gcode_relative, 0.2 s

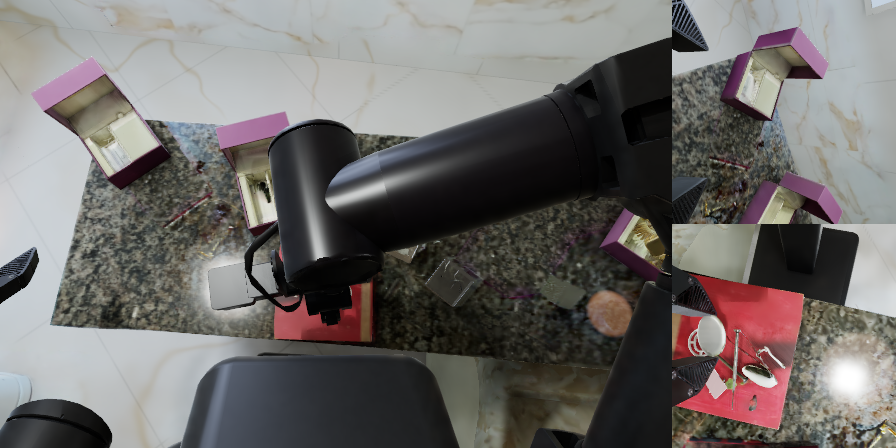R 228 8 81, 0 0 -100, 97 24 0, 37. L 271 432 184, 75 -33 -58, -41 -91 -2, 103. Camera 143 -13 742, 29 2 -96, 7 -100 0

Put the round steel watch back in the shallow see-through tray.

T1 G91 G1 X0.7 Y-0.3 Z-0.1 A-0.2 B0.0 C21.9 S0.0
